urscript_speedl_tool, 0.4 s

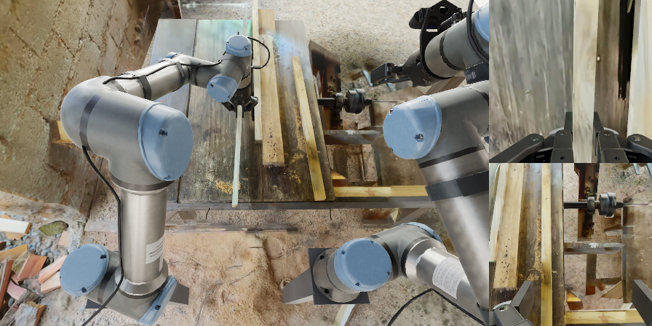R 352 495 480, 1 87 49, 100 -1 0, 87. L -12 864 676, 0 100 -1, 100 0 -2, 18. Camera 919, 1 88 47, 100 -1 0

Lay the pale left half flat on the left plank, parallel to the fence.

speedl(in_tool([0.000, 0.000, 0.000, 0.00, 0.00, 0.00]), a=5) # right
rq_move(0) # right
speedl(in_tool([0.045, -0.340, -0.004, 0.00, 0.02, -0.03]), a=5) # left
rq_move(255) # left
